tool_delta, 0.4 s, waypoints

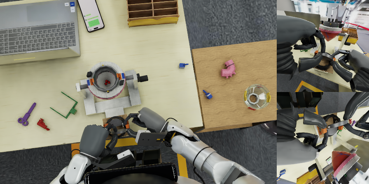R -41 1121 103, -92 33 -23, -23 4 97, 11, tips 64 101 104, 65 118 142, 46 91 76, 21 106 83, 1 113 79. L -73 1089 81, 51 79 35, 10 35 -93, 5, tips 58 -116 84, 55 -128 120, 32 -104 59, 13 -114 66, -8 -116 61. Camera 1233, 0 98 20, 100 0 0

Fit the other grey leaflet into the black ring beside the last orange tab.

R498501495500500500489t500500501m500500500 L500500500500500500495t500500501i500500500
